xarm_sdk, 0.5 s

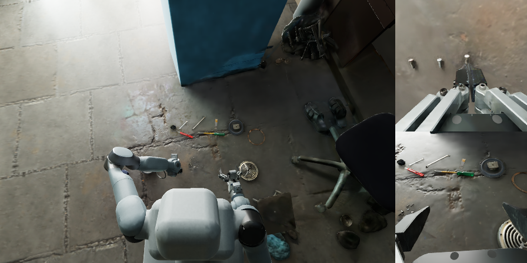R 296 -216 228, 80 11 -59, 14 -99 2, 101. L 286 134 15, 0 0 -100, 0 -100 0, 3. Camera 77 -24 1554, 33 0 -94, 0 -100 0
right.set_servo_cartesian([295.6, -216.0, 227.8, 178.1, -54.1, 9.9])
right.set_gripper_position(850)
left.set_servo_cartesian([285.7, 134.4, 14.6, -179.7, -0.1, 0.1])
left.set_gripper_position(22)

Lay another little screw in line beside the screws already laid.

left.set_servo_cartesian([281.7, 134.4, 11.1, -179.8, 0.0, 0.0])
left.set_gripper_position(0)
